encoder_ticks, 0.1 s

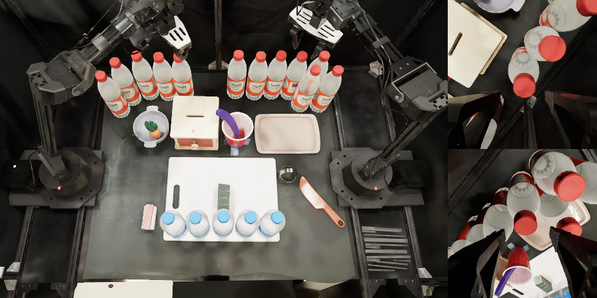R joints -60 6 -9 1 93 73, 331 -262 244, 0 0 -100, -66 -75 0, 52. L joints 42 24 -37 1 102 -174, 324 116 250, 0 0 -100, 82 58 0, 51. Camera -291 -10 1020, 37 -1 -93, 0 -100 1
1365,2121,1942,2059,3107,2874,52,2525,2319,1627,2054,3213,70,51

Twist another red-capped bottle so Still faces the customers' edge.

1368,2122,1982,2057,3067,2874,51,2525,2319,1627,2054,3213,70,51
